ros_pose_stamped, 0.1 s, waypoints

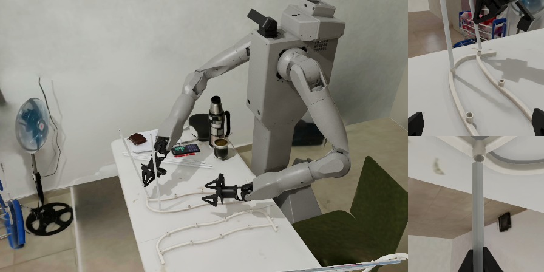R 757 59 116, 58 32 -75, -48 88 0, 8. L 490 221 115, 85 -51 -15, -51 -86 0, 89. Camera 1002 1540 1421, -29 -77 -56, -93 36 0
right_pose: {position: {x: 0.7568, y: 0.0591, z: 0.1164}, orientation: {x: -0.232, y: 0.907, z: 0.088, w: 0.341}}
right_gripper: {position: 0.0082}
left_pose: {position: {x: 0.4905, y: 0.2213, z: 0.1154}, orientation: {x: 0.731, y: -0.200, z: 0.628, w: 0.175}}
left_gripper: {position: 0.0888}

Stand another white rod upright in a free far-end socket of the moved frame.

right_pose: {position: {x: 0.7549, y: 0.0610, z: 0.1145}, orientation: {x: -0.233, y: 0.906, z: 0.088, w: 0.342}}
right_gripper: {position: 0.0000}
left_pose: {position: {x: 0.4912, y: 0.2205, z: 0.1158}, orientation: {x: 0.735, y: -0.199, z: 0.624, w: 0.176}}
left_gripper: {position: 0.0896}
